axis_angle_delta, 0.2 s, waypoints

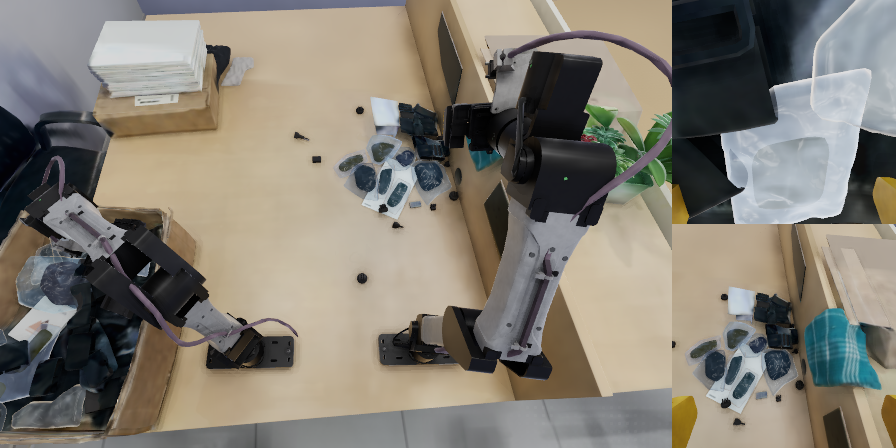R 280 -243 474, 83 -12 -54, -6 -99 14, 94. L 187 463 140, 2 3 -100, 99 -15 2, 89. Camera -122 12 881, 47 -2 -88, -2 -100 1

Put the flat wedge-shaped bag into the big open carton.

right position: 0.0 0.0 0.0; rotation: 0.87 -0.36 -0.35 0.1; gripper: 9.4
left position: -0.1 0.2 5.4; rotation: 0.84 -0.54 0.08 4.5; gripper: 9.4
